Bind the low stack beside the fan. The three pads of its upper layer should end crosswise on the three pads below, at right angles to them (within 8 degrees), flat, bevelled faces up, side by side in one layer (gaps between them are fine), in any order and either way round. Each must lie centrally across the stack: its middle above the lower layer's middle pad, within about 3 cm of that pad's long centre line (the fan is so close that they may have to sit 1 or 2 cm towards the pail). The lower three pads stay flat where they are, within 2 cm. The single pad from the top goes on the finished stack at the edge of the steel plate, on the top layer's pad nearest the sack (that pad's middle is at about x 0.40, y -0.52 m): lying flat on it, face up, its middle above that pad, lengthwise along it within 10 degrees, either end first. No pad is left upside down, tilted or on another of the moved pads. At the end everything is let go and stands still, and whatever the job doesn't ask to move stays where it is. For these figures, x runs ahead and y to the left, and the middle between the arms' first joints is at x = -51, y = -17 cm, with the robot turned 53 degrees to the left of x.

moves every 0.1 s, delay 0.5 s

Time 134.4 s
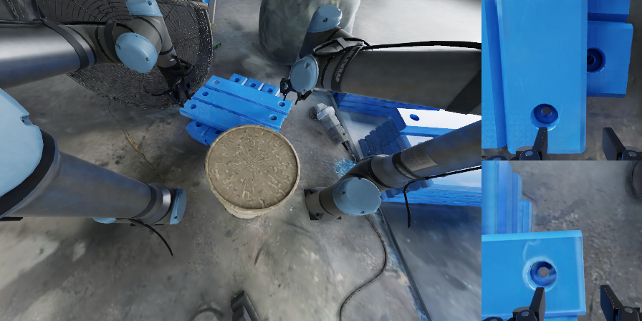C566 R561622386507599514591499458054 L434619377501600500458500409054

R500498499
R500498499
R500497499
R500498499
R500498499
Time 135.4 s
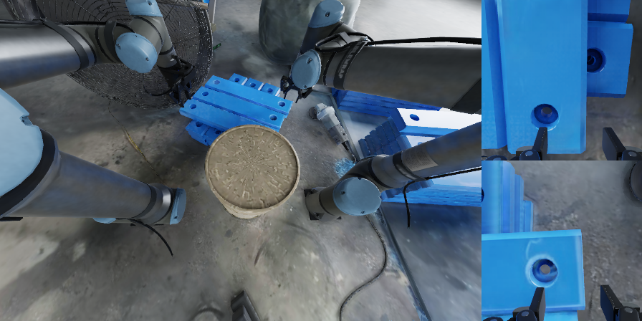C566 R560619386507599514591499458054 L434619377501600500458500409054

hold
hold
hold
hold
hold
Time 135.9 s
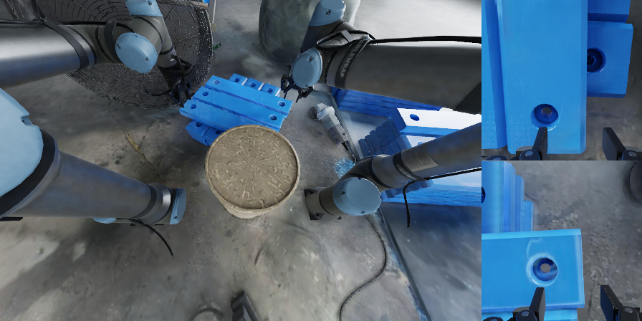C566 R560619386507599514591499458054 L434619377501600500458500409054

hold
hold
hold
hold
hold
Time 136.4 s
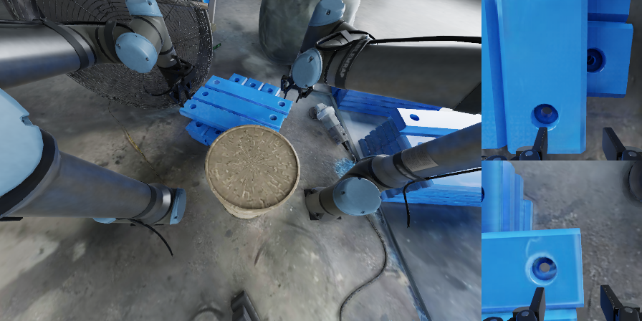C566 R560619386507599514591499458054 L434619377501600500458500409054

hold
hold
hold
hold
hold
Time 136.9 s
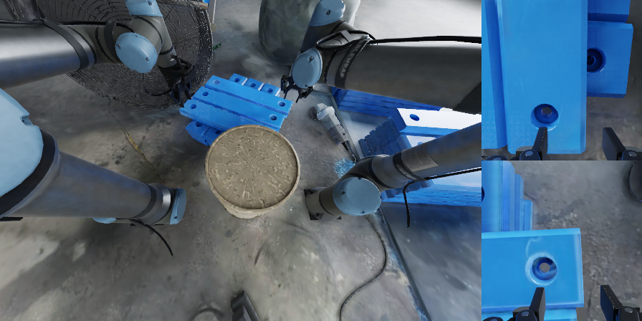C566 R560619386507599514591499458054 L434619377501600500458500409054

done
